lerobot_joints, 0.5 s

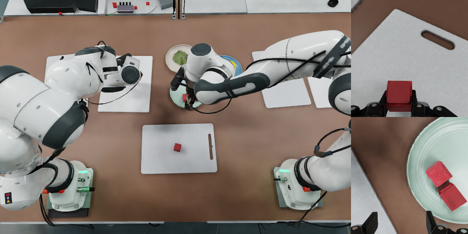R joints 22 25 32 -117 -8 135 -6, 331 -49 103, -12 3 -99, 89 -43 -13, 67. L joints -81 29 48 -136 43 165 -108, 506 300 63, 47 28 -84, 49 -87 -2, 32. Camera -92 26 1038, 36 1 -93, -1 -100 -1
{"right_j1.pos": 21.6, "right_j2.pos": 25.3, "right_j3.pos": 32.3, "right_j4.pos": -116.9, "right_j5.pos": -7.8, "right_j6.pos": 135.0, "right_j7.pos": -6.3, "right_grip.pos": 75, "left_j1.pos": -80.7, "left_j2.pos": 28.7, "left_j3.pos": 48.5, "left_j4.pos": -136.3, "left_j5.pos": 42.9, "left_j6.pos": 165.3, "left_j7.pos": -108.2, "left_grip.pos": 36}

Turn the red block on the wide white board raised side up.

{"right_j1.pos": 27.7, "right_j2.pos": 41.5, "right_j3.pos": 29.1, "right_j4.pos": -90.0, "right_j5.pos": -20.5, "right_j6.pos": 105.9, "right_j7.pos": -22.2, "right_grip.pos": 76, "left_j1.pos": -94.5, "left_j2.pos": 39.2, "left_j3.pos": 59.1, "left_j4.pos": -137.7, "left_j5.pos": 46.8, "left_j6.pos": 169.2, "left_j7.pos": -121.7, "left_grip.pos": 0}
